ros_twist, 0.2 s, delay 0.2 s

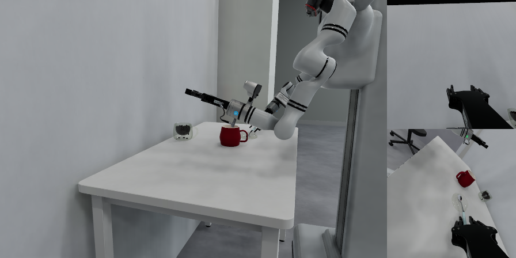R 317 -276 39, 53 60 -60, 77 -4 64, 25. L 481 271 249, 95 -7 30, -3 -99 -12, 62. Camera 191 1197 307, 29 -94 -19, -95 -30 0

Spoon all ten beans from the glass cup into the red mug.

right_twist: {linear: {x: -0.024, y: -0.029, z: 0.105}, angular: {x: 0.00, y: 0.00, z: 0.00}}
right_gripper: {position: 0.027}
left_twist: {linear: {x: 0.000, y: 0.000, z: 0.000}, angular: {x: 0.00, y: 0.00, z: 0.00}}
left_gripper: {position: 0.062}
